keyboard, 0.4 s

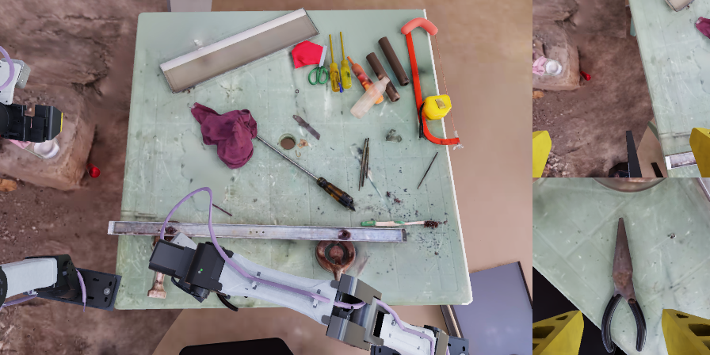R -128 970 112, -13 99 9, 61 1 79, 51. L -442 736 373, 9 87 48, 99 0 -17, 94. Camera 1051, 0 95 32, 100 0 0

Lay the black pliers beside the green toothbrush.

R> a1 f50 w1 l1 x1
